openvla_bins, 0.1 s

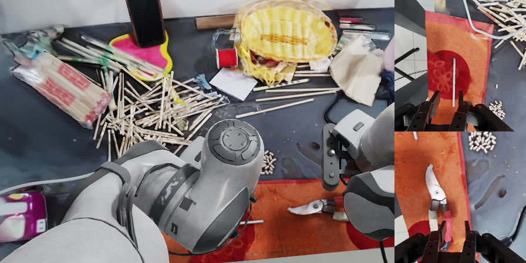R 319 112 1000, 0 38 92, 10 -92 38, 36. L 52 157 922, 1 41 91, -10 -91 41, 36. Camera 1027, 0 -41 -91

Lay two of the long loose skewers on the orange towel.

128 122 132 128 127 127 104 121 126 122 129 128 128 220
